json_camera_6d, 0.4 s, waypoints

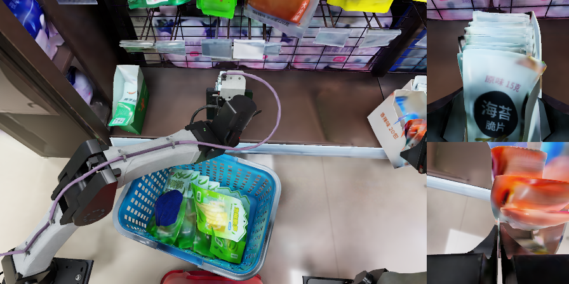R 510 30 661, -17 -37 91, 98 -15 12, 2. L 45 -119 743, 6 -73 68, 100 5 -4, 67. Camera 710, -3 -46 -89
{"right": {"position": [0.510, 0.030, 0.661], "rotation": [-0.094, -0.918, -0.385, 0.981, -0.152, 0.124], "gripper": 0.002}, "left": {"position": [0.045, -0.119, 0.743], "rotation": [0.008, -0.685, -0.728, 0.998, 0.052, -0.038], "gripper": 0.067}}

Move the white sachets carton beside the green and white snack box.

{"right": {"position": [0.510, 0.030, 0.661], "rotation": [-0.094, -0.918, -0.386, 0.980, -0.153, 0.125], "gripper": 0.000}, "left": {"position": [0.044, -0.119, 0.744], "rotation": [0.006, -0.685, -0.729, 0.998, 0.052, -0.041], "gripper": 0.062}}
